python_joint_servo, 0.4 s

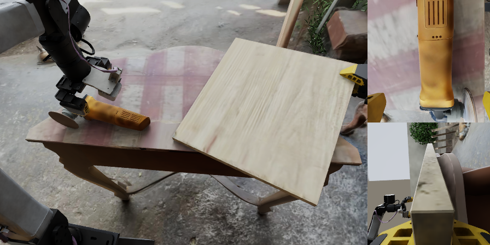R joints -20 153 113 -36 -84 13, 530 -323 51, 36 93 -10, -2 -10 -99, 17. L joints 3 107 87 -70 -1 102, 347 335 117, -1 2 -100, -99 15 1, 94. Camera 55 3 568, 46 16 -87, 17 -98 -9
right.servo_j([-0.341, 2.674, 1.978, -0.626, -1.470, 0.227])
right.gripper.move(0.017)
left.servo_j([0.060, 1.866, 1.522, -1.229, -0.023, 1.782])
left.gripper.move(0.094)

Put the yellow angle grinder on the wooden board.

right.servo_j([-0.339, 2.667, 1.971, -0.621, -1.501, 0.234])
right.gripper.move(0.003)
left.servo_j([0.060, 1.880, 1.523, -1.228, -0.003, 1.782])
